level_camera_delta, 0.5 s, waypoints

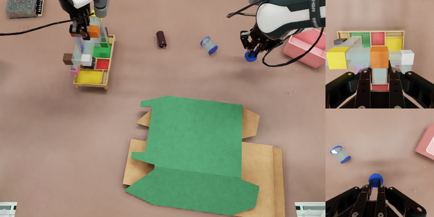R 309 734 519, -2 100 -3, 99 2 -13, 17. L -217 621 506, -2 100 -1, -6 -1 -100, 24. Camera 834, 1 92 40, 100 -1 0

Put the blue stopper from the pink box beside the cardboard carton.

R427494468503482497483 L506505514500504498476
